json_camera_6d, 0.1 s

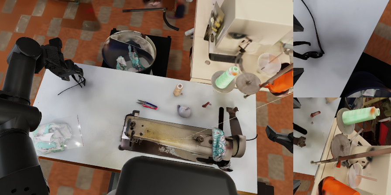R 503 94 683, -19 -57 80, 98 -20 9, 106. L -366 -108 909, 6 25 97, 96 -29 1, 63. Camera 944, 0 -30 -95
{"right": {"position": [0.503, 0.094, 0.683], "rotation": [-0.115, -0.797, -0.592, 0.975, -0.204, 0.085], "gripper": 0.106}, "left": {"position": [-0.366, -0.108, 0.909], "rotation": [-0.284, -0.925, 0.254, 0.957, -0.290, 0.014], "gripper": 0.063}}

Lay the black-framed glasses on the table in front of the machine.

{"right": {"position": [0.503, 0.094, 0.683], "rotation": [-0.115, -0.797, -0.592, 0.975, -0.204, 0.085], "gripper": 0.107}, "left": {"position": [-0.363, -0.106, 0.922], "rotation": [-0.282, -0.925, 0.253, 0.957, -0.289, 0.013], "gripper": 0.064}}
